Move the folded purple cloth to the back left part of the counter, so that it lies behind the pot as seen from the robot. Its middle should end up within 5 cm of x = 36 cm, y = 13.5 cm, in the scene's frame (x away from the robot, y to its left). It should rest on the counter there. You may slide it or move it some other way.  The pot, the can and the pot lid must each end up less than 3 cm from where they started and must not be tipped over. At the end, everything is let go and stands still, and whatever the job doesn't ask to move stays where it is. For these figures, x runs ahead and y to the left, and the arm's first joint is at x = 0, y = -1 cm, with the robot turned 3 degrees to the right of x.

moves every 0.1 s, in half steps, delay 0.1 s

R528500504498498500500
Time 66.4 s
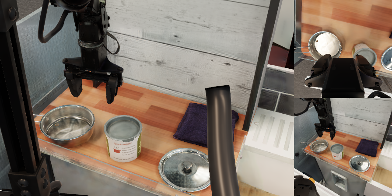C537 R484594373497600507403495522050

R553500512500494498500
R587504515500494498500
R607506516498496498500
R617512517496498498500
R617518515496498498500
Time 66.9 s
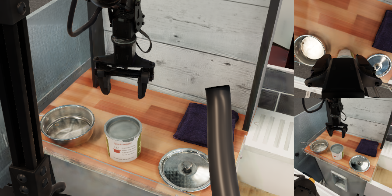C537 R502594376497600506401497511050

R615526513496498498500
R613532513494496498500
R610546510494496498500
R604558508494494498500
R580558504496496498500
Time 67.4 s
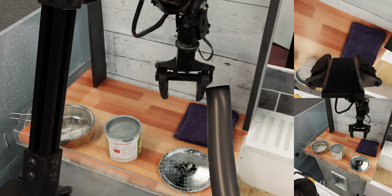C537 R524600380498600503400498504050

R558554504496498496500
R534538503
R520526504
R514510505
R512504505
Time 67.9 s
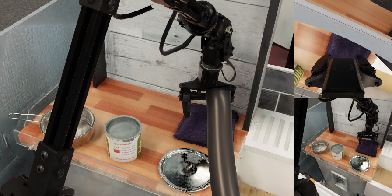C537 R533609380497600499400497503050

R510500505
R508500505
R508502503
R508502505
R506500504
hold
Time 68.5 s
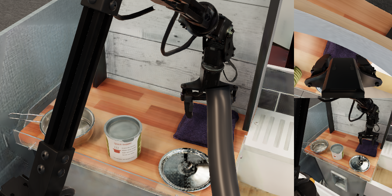C537 R534609380498600499400498502050

hold
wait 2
R500516500
R500532500
R498538498
R496532496
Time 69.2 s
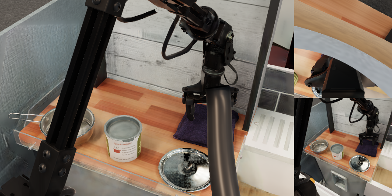C537 R535613381500600501400500502050

R496522496
R498514498
R478510504500504502500
R455508511498508502500
R432506519498512502500
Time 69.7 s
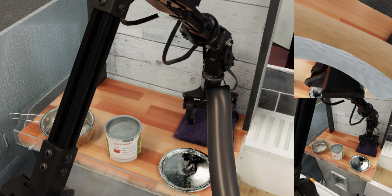C537 R535615382501600502400501507050

R416508524498514504500
R422508520496504504500
R420510522496504504500
R412508525498510504500
R424508520498506504500
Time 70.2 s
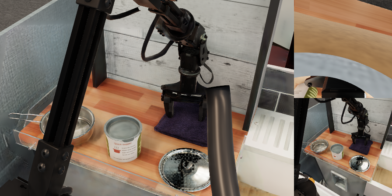C537 R524615386501600502402501520050

R420510522496502502500
R414508525496506502500
R426508520
R422510522496498504500
R418508526
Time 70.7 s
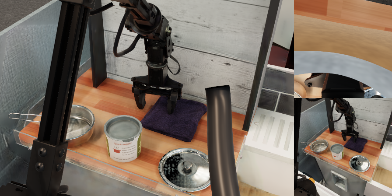C537 R510615392502600502404501527050

R430510519
R428512519496498504500
R431510517
R433510513496500504500
R441510508
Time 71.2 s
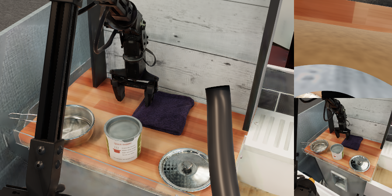C537 R499615398502600504405501530050

R449510506494498504500
R454510504494500504500
R458512503
R462512499
R468500496
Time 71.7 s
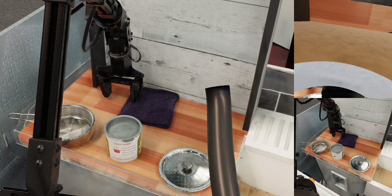C537 R493615401502600504405501530050

R475488492494500504500
R479490492
R482494497
R484498497
R484498497
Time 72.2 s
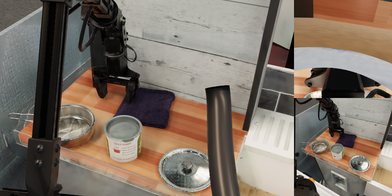C537 R491615401502600501404501530050

R484498497
R484498497
R486498499
R492498499
R496500500
hold
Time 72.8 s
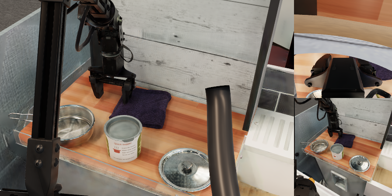C537 R489615400500600500405500530050

hold
R514490495500494500500
R527480490500488500500
R552482482502482500500
R568488479502480500500
R572496477500488500500
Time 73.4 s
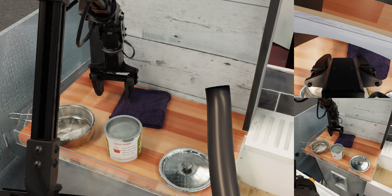C537 R492612399500600500401500516050

R568510481502492498500
R562522479502488498500
R545530483500490500500
R531534490500496500500
R519526493
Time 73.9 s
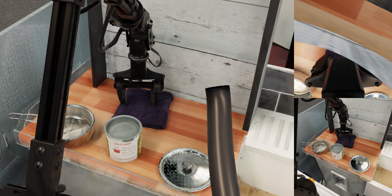C537 R503614395500600501400500505050

R510520495
R486516499498516500500
R462516501498530500500
R443516510498528500500
R437514513496520500500
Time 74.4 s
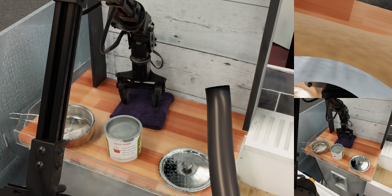C537 R503615396501600503402500522050

R433516513496512500500
R453518506
R465516505496500500500
R469516506496502500500
R469516508496502500500
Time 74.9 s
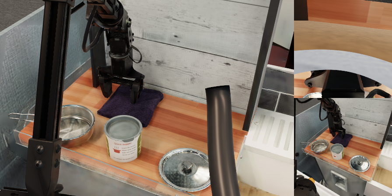C537 R492615401501600505406499534050

R476516502
R486500497
R490484493
R494488496
R500494500
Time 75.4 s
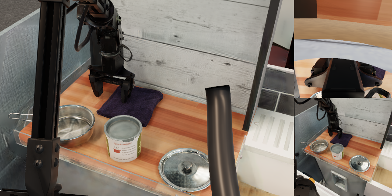C537 R489615401500600501406500533050

hold
hold
R519488493502502504500
R533478487504504506500
R558478478504504506500
R578488474504506506500
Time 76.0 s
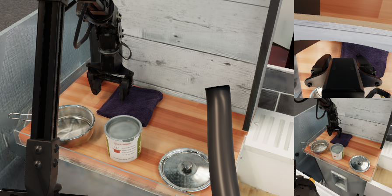C537 R490612399497600502405497531050

R584494472504510506500
R578508472504512506500
R572518473505510508500
R550524482504508506500
R533526488500508500500
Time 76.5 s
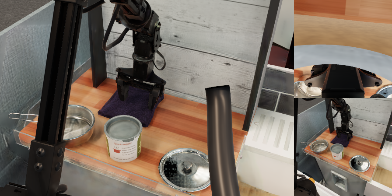C537 R503613394491600503407490535050

R516522495
R508520495
R492512501
R477512508
R469512512
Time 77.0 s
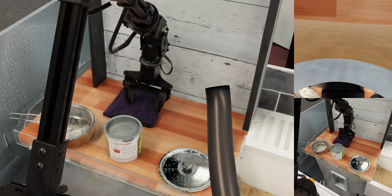C537 R505614394491599505408490538050

R469510512
R465512511
R469512508
R475512506
R480512504
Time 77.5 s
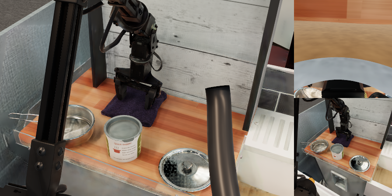C537 R500614396491599505409490539050

R480512504
R480512504
R480512504
R486510503
R490512501
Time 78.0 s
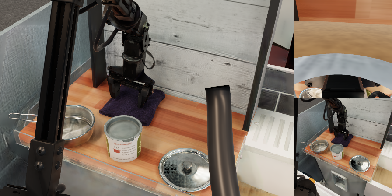C537 R497614398491599506409490539050

R494512500
R494512498
R494512498
R494512498
R496510498
R496508498
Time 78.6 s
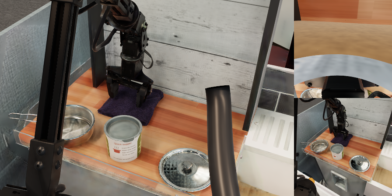C537 R496614398491599506409490539050

R496508500
R498506498
R498506498
R498504500
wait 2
R502480498498500498460
R504458496496500494460
R529460486497498492470
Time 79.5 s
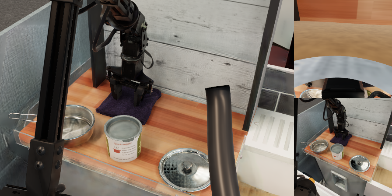C537 R496614398492600505408491539026

R560460479499496490490
R578462474499500490500
R586470473501504490500
R589478471501504490500
R578484472501504490500
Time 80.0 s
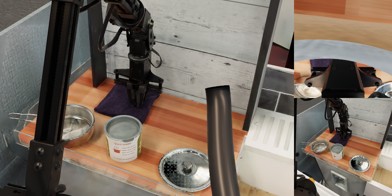C537 R503613393499600499406499533003

R566482479501506492500
R551490486502506496500
R541498491504506496500
R537500493504506496500
R533498492
